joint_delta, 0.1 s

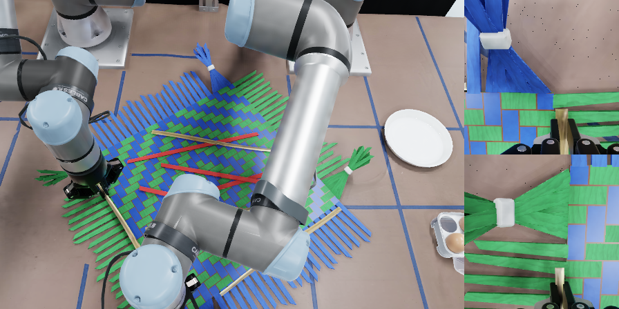R joints 91 -68 114 -137 -90 143, 530 -234 26, -1 0 -100, -60 80 0, 8. L joints -110 -157 -31 -82 90 -57, 778 -59 29, 0 0 -100, 59 -81 0, 11. Camera 870 14 802, -50 6 -87, 1 100 6

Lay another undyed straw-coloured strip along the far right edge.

R499507503490500508493 L498489507503500507489
